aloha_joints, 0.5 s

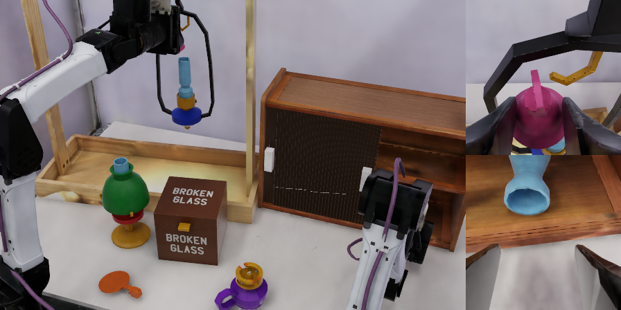R joints -11 120 33 79 -1 1, 453 -386 49, 98 -17 -14, -18 -98 -3, 62. L joints -20 99 110 -18 -19 -2, 506 184 434, 99 -1 -13, -1 -100 -1, 36. Camera -545 -301 884, 79 26 -55, 31 -95 0
[-0.347, 1.720, 1.915, -0.318, -0.336, -0.032, 0.42, -0.190, 2.086, 0.573, 1.378, -0.013, 0.020, 0.72]

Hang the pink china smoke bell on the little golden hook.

[-0.330, 1.753, 1.930, -0.306, -0.290, -0.009, 0.29, -0.190, 2.086, 0.573, 1.378, -0.013, 0.020, 0.72]
